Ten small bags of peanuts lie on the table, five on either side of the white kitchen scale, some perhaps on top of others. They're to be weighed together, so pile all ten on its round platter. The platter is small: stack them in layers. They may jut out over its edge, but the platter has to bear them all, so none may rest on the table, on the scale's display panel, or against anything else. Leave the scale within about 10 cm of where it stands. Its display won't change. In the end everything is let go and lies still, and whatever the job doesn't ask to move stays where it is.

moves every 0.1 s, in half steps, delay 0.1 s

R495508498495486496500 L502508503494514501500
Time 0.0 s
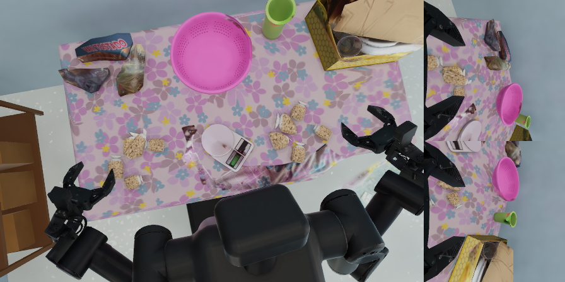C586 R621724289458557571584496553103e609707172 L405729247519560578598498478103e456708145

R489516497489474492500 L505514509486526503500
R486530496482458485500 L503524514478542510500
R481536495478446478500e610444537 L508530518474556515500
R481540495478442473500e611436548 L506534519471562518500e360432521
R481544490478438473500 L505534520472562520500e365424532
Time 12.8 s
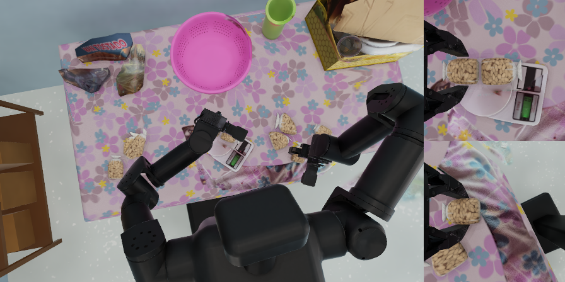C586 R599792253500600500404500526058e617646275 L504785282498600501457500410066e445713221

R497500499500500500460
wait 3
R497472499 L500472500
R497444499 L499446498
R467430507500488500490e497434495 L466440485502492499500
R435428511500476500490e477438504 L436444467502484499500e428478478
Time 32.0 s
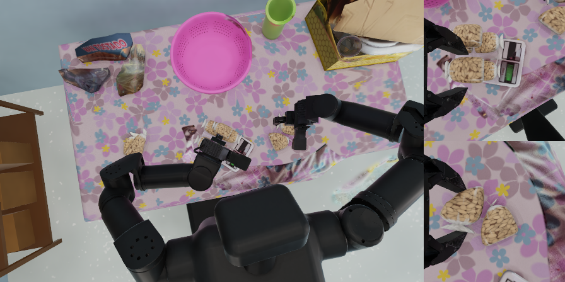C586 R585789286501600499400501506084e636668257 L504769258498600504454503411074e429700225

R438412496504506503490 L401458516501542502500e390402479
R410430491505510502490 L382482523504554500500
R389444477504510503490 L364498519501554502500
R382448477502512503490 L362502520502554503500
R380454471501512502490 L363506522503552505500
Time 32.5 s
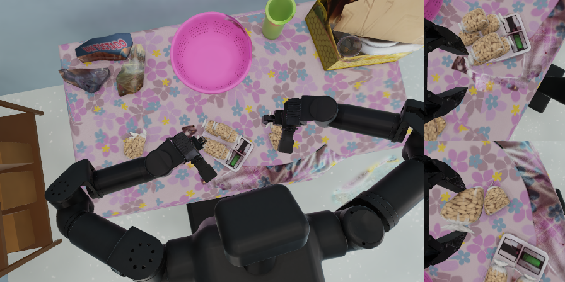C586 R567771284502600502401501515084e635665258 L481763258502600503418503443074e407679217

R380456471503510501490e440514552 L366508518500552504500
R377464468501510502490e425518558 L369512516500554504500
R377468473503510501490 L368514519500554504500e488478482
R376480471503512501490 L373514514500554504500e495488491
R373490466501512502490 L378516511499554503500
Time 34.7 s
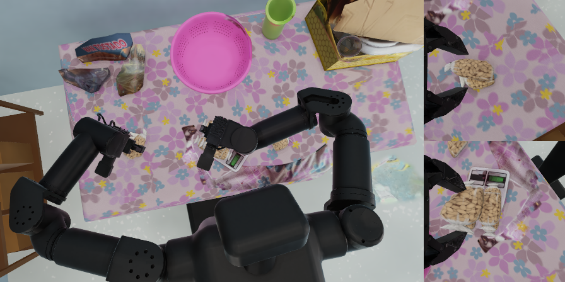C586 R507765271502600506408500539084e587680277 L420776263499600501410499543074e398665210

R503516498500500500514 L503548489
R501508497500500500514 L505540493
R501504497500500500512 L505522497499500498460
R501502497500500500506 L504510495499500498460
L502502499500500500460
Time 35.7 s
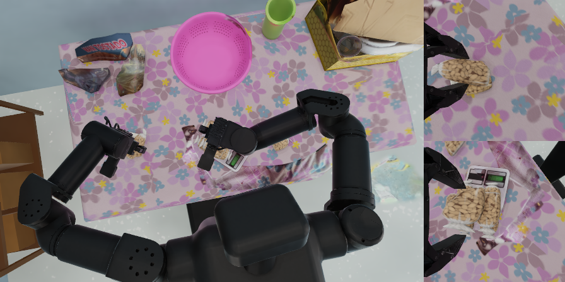C586 R508767270502600505408500539098e588681276 L421785262501600501410500544055e400669211

R526430506501488502500 L500474500
R556432505499474503500 L500444500
R592464505498462501500 L514414508
R611490506500454500500 L530398513
R626516503499454498500 L570414518504496500490
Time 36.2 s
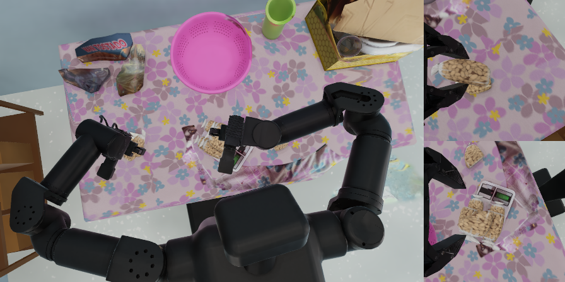C586 R521755269500600504401499516098e604671276 L423774259500600499410501543055e399665210

R622524505499454498500 L600436522506494499490
R621540503498456497500e581452464 L620452518503496498490
R616550506499458498500e565462464 L626456516503496498490
R616558506500458496500 L629460513503498496490
R612564504498460497500 L628460511503498496490
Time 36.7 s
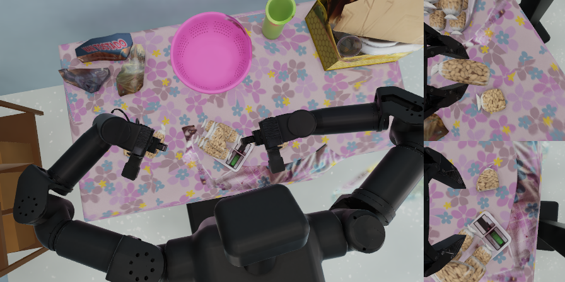C586 R551765268498600502404499472098e626661268 L450759263501600502407500537055e402666218

R607566502498462497500 L630464512503496498490e537530555
R607564502498464497500 L632468511503498498490e547540559
R582548500498472497500 L640482504500498496490
R560534501500480496500 L640490504500496496490
R529516502499490498500 L637498503503498496490
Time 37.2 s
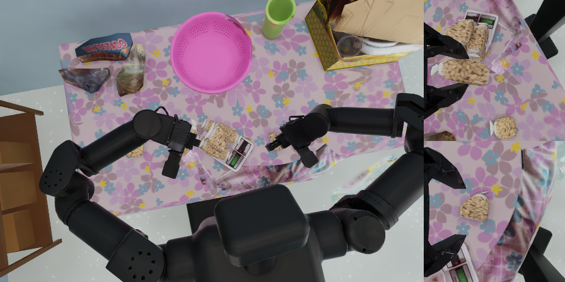C586 R574780268499600501419500442098e633660262 L482752266501600504405500530055e412673232

R512504500 L636502502503498496490
R502500503 L607504499
R502498503 L580502499499500498490
R502498503 L539502501
L517500497
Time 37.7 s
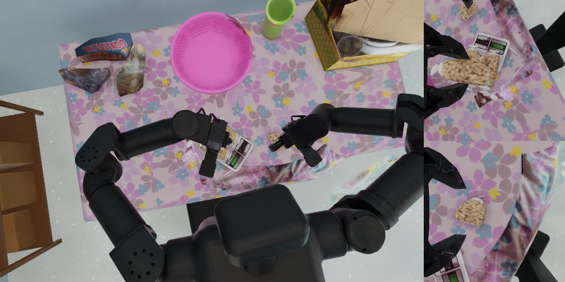C586 R577781268500600500420500440098e633660261 L508752267503600505404501527055e427680244

L502500499
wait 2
R500520500 L503512501502502499490
R499542498500498500500 L503524501504500500490
R500554491500496500500 L501528497
R503556489499496498500 L502524495
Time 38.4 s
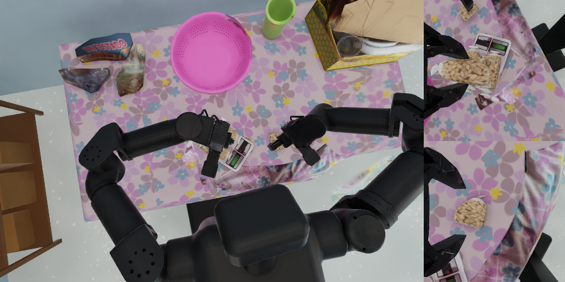C586 R576786269499600501421500439098e632662263 L509755268503600507404501527055e429681244

R503546489 L501514497500500500515
R501536493 L501504497500502500515
R501520493500500500460 L502500499500502500512e501490506
R502508495500500500460 L502500499500500500505e499490507
R500504496500498500460 L499498503
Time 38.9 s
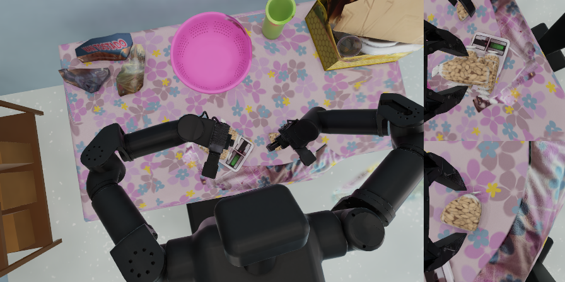C586 R577794268500600501421500438084e628666264 L509758267503600507404501527068e429682244

R500502496500498500460
R500502496500500500460
R501502497500500500460
L494472501
R500502496 L489444501
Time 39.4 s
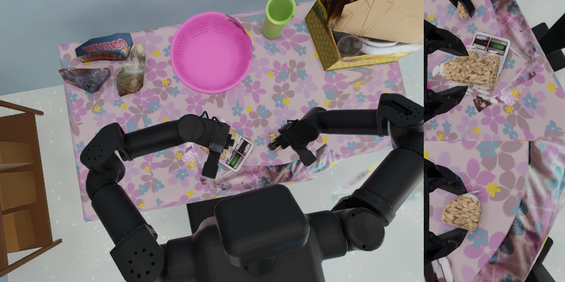C586 R577794268500600501421500438075e628666264 L509758267503600507404501528068e429681244

R498476497 L443450504500498500500
R495448496 L401468503
R488416502 L371494499499494503533
R481396506 L366508497499492503533
R471390509503502501490 L363526497497492504525
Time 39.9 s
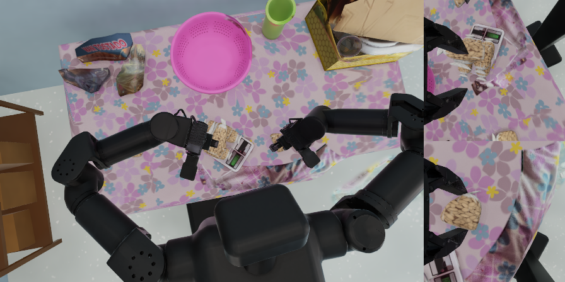C586 R576782266501600499421500439075e632661263 L490750265503600505404501527085e415673235

R466392510 L365536496497494502509
R450398510504502503490 L368550494497494502500e458498425
R439404509505504502490 L370558493497492504500e468506431
R411422509505504502490 L378564486497492502500
R389438507505504502490 L378562486496494500500
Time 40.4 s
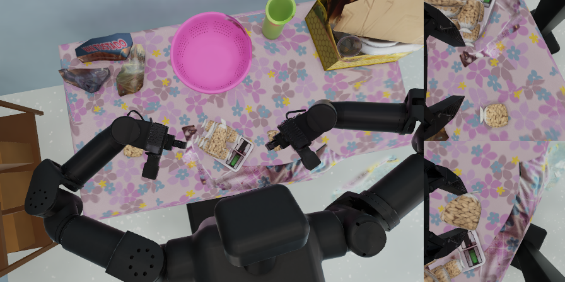C586 R567759266501600500419501442075e634652262 L460759265502600505403501525102e403671219

R378458504504504500490 L378562486494494501500
R372472501504504500490 L376560487495494503500
R371486499503504501490 L382560486497494502500
R370496497503506501490e377504551 L385558487497494502500
R373502498502506499490e373508539 L410544486497496502500
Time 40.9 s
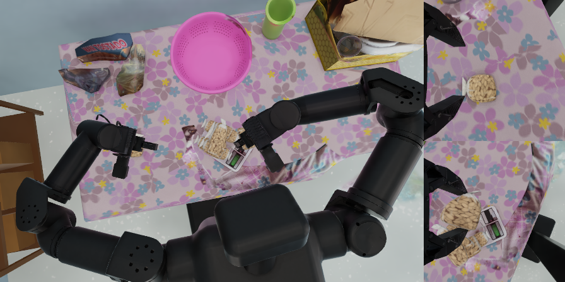C586 R533748268501600503414503448075e608651279 L427776263501600502403501522102e399670209

R378504499503506498490 L434532489e500510488
R405506498502506499490 L467518491e501510493
R433506494 L492508491
R465504499 L500502496
R487502498
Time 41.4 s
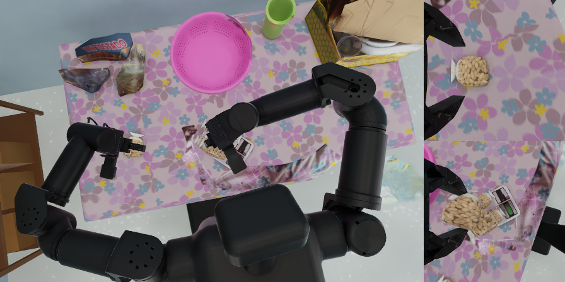C586 R510749268503600505412505452075e585654284 L416782262501600501402500521102e399671207

hold
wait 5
R500512500502502503490 L499522498
R499524503503502505490 L500542496498502501500
R503528498 L505554488
R503526498 L507556492
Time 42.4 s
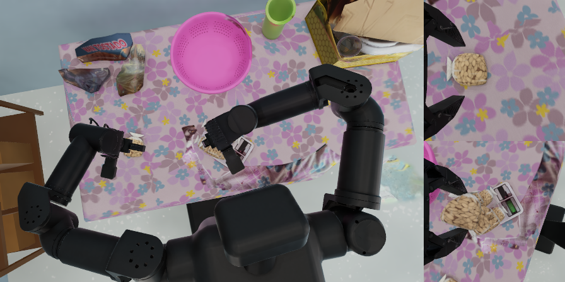C586 R508752268500600506412503453075e584655284 L415787262500600501402500521102e400672208

R502516499500500500515 L505548493
R501506497500500500515 L508538493
R500500500500500500512 L507520496500502500460
R500500500500498500505 L505508497498502501460
L504502500500502500460
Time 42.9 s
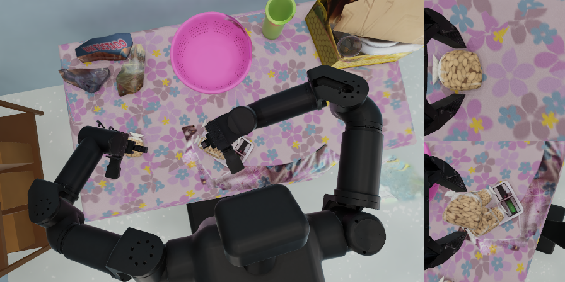C586 R508754268500600506412503453087e584657284 L415795261500600500402500521097e402676210

L503502501500502500460
L503502501500502500460
L503502501500500500460
R500476500
R500450500
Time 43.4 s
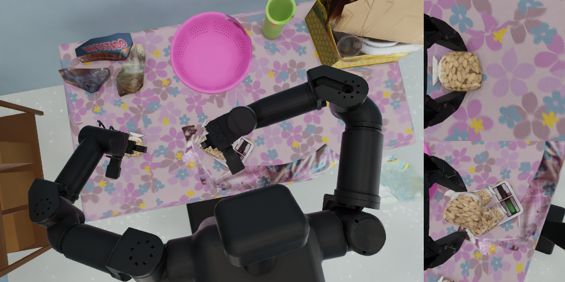C586 R508754268500600506412503453088e584657284 L415796261500600500402500522086e402677210

R508422502501502502500 L507472501
R517408506501504502500 L513444502
R554434515499514503500 L517412509
R590464521499522503500 L523394512504498500490
R615488521497526499500 L541394516504496500490
